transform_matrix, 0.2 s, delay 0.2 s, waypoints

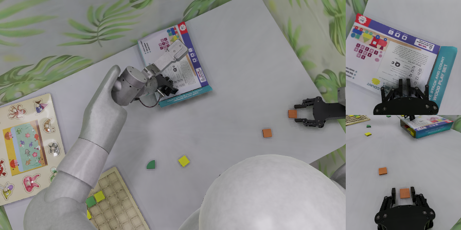R 216 -382 31, 44 79 -44, 87 -48 0, 35. L 476 -65 51, 17 -49 -85, -95 -32 -1, 9. Camera 120 92 1124, 23 -11 -97, -44 -90 0
right matrix: 0.208 0.875 0.437 0.216 0.385 -0.484 0.786 -0.382 0.899 0.004 -0.437 0.031; gripper: 0.035
left matrix: 0.266 -0.949 0.171 0.476 -0.812 -0.316 -0.491 -0.065 0.520 -0.008 -0.854 0.051; gripper: 0.009

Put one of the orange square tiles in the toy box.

right matrix: 0.210 0.874 0.439 0.219 0.384 -0.486 0.785 -0.384 0.899 0.004 -0.437 0.024; gripper: 0.036
left matrix: 0.280 -0.947 0.159 0.472 -0.820 -0.322 -0.473 -0.060 0.499 0.002 -0.866 0.041; gripper: 0.010
